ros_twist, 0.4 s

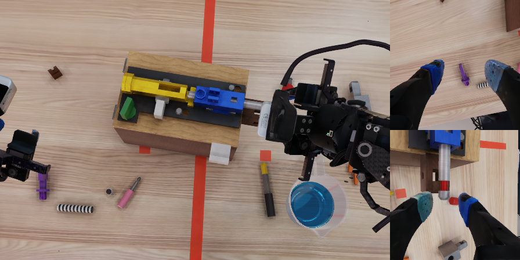R 335 -115 150, 44 45 -78, 89 -10 44, 29. L 269 261 181, 47 -9 -88, -26 -96 -4, 46. Camera 128 1 819, 24 1 -97, 6 -100 0

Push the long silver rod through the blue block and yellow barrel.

right_twist: {linear: {x: -0.001, y: 0.002, z: 0.000}, angular: {x: 0.00, y: 0.00, z: 0.00}}
right_gripper: {position: 0.000}
left_twist: {linear: {x: 0.000, y: 0.000, z: 0.000}, angular: {x: 0.00, y: 0.00, z: 0.00}}
left_gripper: {position: 0.047}
